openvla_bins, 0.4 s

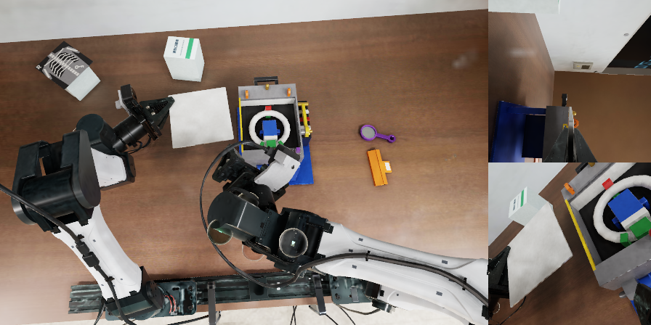R 5 -5 620, -16 -67 73, 74 41 54, 93. L -180 -148 755, 75 -63 21, -2 -34 -94, 3. Camera 791, -1 -31 -95

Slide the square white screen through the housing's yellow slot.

128 128 128 128 128 128 255 135 131 132 130 131 136 0
